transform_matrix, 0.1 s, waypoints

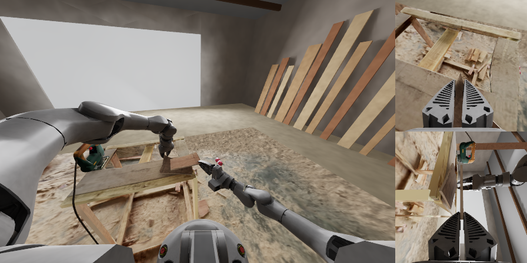R 454 7 801, 72 70 -1, 2 0 100, 9. L 566 282 775, 35 27 -90, 57 -82 -2, 26. Base. Camera -124 27 1338, 89 0 -46, -1 -100 0
right matrix: -0.695 0.021 0.718 0.454 0.718 -0.003 0.696 0.007 0.017 1.000 -0.013 0.801; gripper: 0.009
left matrix: 0.740 0.572 0.354 0.566 0.506 -0.820 0.268 0.282 0.444 -0.019 -0.896 0.775; gripper: 0.026
base: 0.000 0.000 0.000

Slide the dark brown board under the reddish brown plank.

right matrix: -0.686 0.028 0.727 0.455 0.727 -0.004 0.686 0.007 0.022 1.000 -0.018 0.800; gripper: 0.000
left matrix: 0.732 0.581 0.356 0.571 0.514 -0.814 0.272 0.270 0.448 -0.016 -0.894 0.775; gripper: 0.016
base: -0.001 0.000 0.001
